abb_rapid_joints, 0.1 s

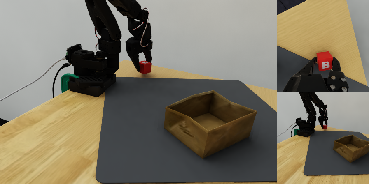R joints -65 -27 62 44 -2, 65 141 29, 9 19 -98, 49 85 21, 32. Camera 279 -501 263, -30 85 -43, 93 35 6
MoveAbsJ [-65.5,-27.5,61.7,43.8,-2.3], vmax, fine, tool0;
g_MoveTo 32.1;

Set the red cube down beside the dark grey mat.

MoveAbsJ [-66.0,-24.9,63.2,39.7,-2.5], vmax, fine, tool0;
g_MoveTo 0.0;
